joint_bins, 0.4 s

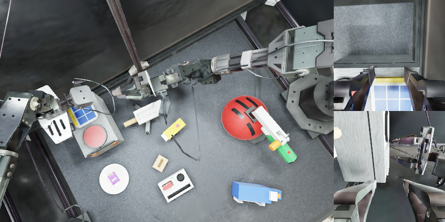R joints -40 40 1 -42 -47 -60, 344 100 124, 18 98 -5, 0 5 100, 45. L joints 57 12 3 7 76 54, 350 271 130, -1 12 -99, 100 -4 -1, 44. Camera 131 52 753, 15 -8 -99, -51 -86 0

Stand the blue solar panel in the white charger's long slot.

127 135 122 128 127 127 219 129 130 130 127 125 127 215
